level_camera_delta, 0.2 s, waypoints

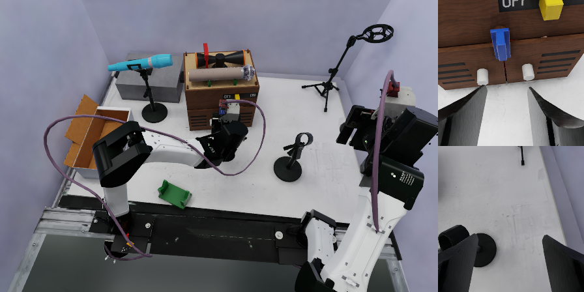R 378 504 378, 20 37 90, 98 0 -22, 67. L 36 686 538, 1 18 98, 100 1 -2, 40. Camera 849, 2 85 53, 100 -2 0

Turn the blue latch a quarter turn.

R500500500500500500501 L498501517500496500499
